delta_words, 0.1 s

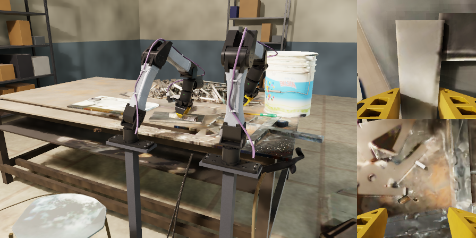R 277 310 1193, -24 92 32, 64 -10 77, 62. L 18 418 1402, -18 98 6, 46 3 89, 34. Camera 454, 0 30 95, 100 0 0

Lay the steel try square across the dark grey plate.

R right 12 up 32 near 61 tipaway 1 cw 2 tipleft 8 open 1 L down 2 away 1 ccw 2 tipright 1 close 34
